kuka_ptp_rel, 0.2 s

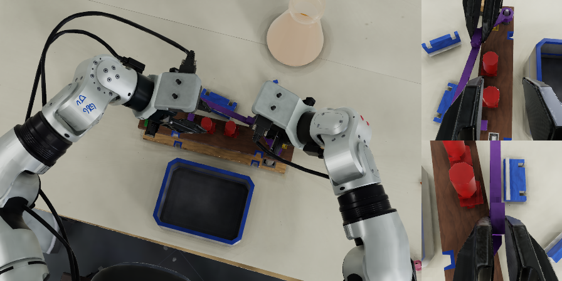R joints -74 -51 55 24 37 30 63, 355 -63 102, 15 69 -71, 98 -22 -1, 9. L joints -76 50 -48 11 -39 34 -62, 328 20 153, 0 -77 -64, -100 -1 1, 28. Camera 102 -44 918, 25 6 -97, 22 -98 0

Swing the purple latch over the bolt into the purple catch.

R: PTP_REL {A1 0.25, A2 -0.07, A3 -0.09, A4 -1.31, A5 0.26, A6 0.84, A7 -0.79}
R: GRIP(0.0)
L: GRIP(28.3)
